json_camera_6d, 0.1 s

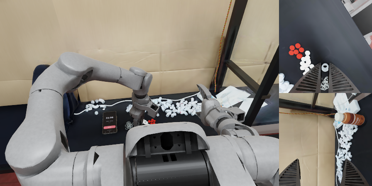R 261 29 867, -7 -31 95, 5 95 31, 119. L -5 182 1075, -4 73 68, -50 57 -64, 18. Camera 856, -3 -76 -65
{"right": {"position": [0.261, 0.029, 0.867], "rotation": [0.996, -0.071, 0.045, 0.053, 0.948, 0.314], "gripper": 0.119}, "left": {"position": [-0.005, 0.182, 1.075], "rotation": [0.862, 0.373, -0.343, -0.505, 0.574, -0.644], "gripper": 0.018}}

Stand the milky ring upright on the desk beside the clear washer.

{"right": {"position": [0.261, 0.029, 0.867], "rotation": [0.996, -0.071, 0.045, 0.053, 0.948, 0.314], "gripper": 0.119}, "left": {"position": [-0.004, 0.182, 1.075], "rotation": [0.862, 0.373, -0.343, -0.505, 0.574, -0.644], "gripper": 0.030}}
